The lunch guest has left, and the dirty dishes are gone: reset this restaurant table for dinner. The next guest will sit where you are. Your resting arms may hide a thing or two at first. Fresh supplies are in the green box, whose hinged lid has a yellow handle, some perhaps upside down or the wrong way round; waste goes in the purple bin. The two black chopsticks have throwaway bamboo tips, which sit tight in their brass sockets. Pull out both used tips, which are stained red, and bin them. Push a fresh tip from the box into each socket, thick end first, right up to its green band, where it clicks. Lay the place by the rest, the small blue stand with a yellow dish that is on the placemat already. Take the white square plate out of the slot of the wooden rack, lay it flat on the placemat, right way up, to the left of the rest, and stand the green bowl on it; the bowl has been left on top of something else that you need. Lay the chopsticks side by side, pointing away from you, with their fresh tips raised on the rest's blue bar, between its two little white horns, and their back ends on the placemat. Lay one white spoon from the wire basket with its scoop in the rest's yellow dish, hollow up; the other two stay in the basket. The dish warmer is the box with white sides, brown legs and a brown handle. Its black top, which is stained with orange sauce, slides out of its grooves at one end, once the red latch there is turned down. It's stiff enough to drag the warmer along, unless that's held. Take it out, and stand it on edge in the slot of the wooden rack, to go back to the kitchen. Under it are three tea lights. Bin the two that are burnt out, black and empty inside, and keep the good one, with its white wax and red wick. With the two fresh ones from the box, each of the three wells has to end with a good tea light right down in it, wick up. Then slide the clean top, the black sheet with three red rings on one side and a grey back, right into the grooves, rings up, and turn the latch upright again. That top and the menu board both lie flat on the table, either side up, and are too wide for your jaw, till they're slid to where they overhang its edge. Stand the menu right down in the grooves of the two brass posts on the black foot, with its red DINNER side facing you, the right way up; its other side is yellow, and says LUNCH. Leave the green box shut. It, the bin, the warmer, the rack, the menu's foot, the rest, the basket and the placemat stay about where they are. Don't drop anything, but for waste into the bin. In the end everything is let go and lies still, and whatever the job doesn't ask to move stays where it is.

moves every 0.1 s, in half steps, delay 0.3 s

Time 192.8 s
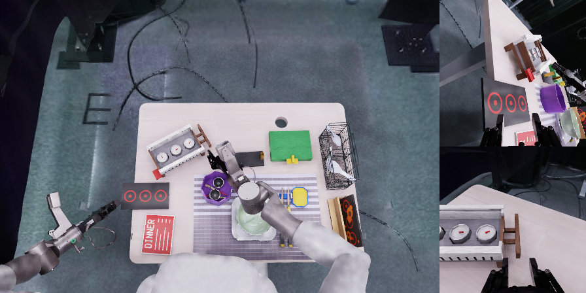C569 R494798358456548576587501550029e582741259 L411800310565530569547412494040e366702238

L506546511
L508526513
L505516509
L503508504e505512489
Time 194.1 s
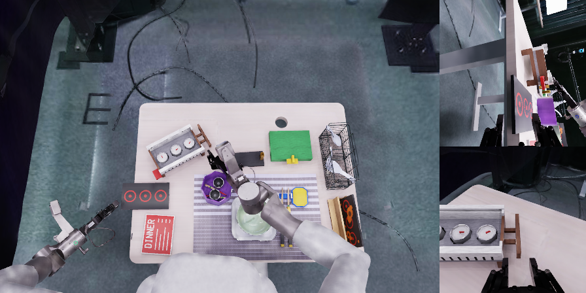C569 R494798358456548576587501550029e582741259 L410813312565522572532405501040e373720240

L510504511500500500491
L521508523500500500491
L531506536500500500494
L534506542
L529490534502500500493e504508497
L521476523502500500493e492494487
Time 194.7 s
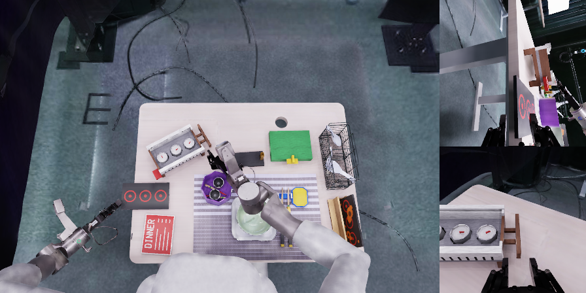C569 R494798358456548576587501550029e582741259 L413815315565524572532405502032e374721240

L510462511502498498489
L506454503502500498492
L506458501502500500488
L504462501500500500492
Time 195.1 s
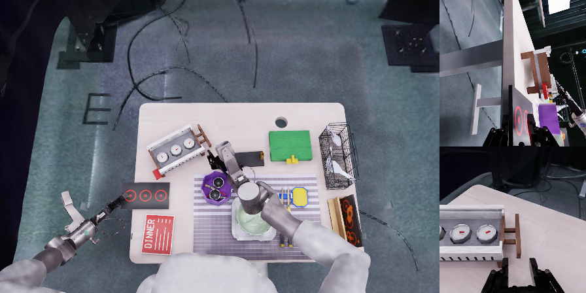C569 R494798358456548576587501550029e582741259 L418812320565523572532405502023e374720240

L504470501500500500495
L501478504
L499488506
L499492506
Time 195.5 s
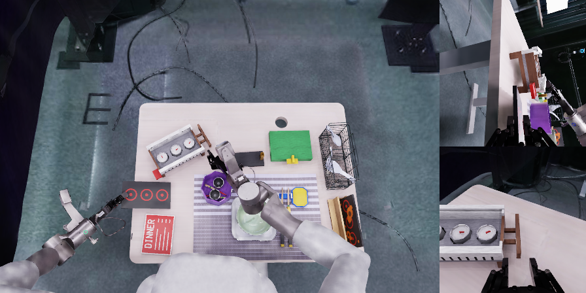C569 R494798358456548576587501550029e582741259 L419805320566524572532405502012e370715239

L497494505502498500487
L499494504502498500487
L498496502500500500494
L498498502500500500494
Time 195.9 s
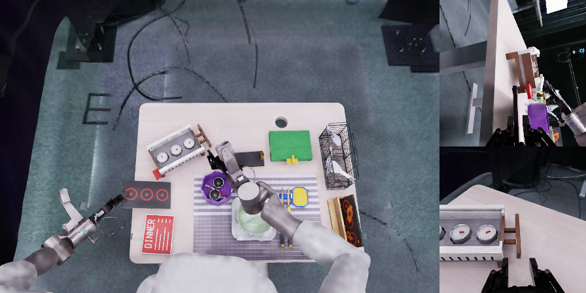C569 R494798358456548576587501550029e582741259 L419804320565523572532405501006e370714238

L496498503500500500494
hold
hold
hold
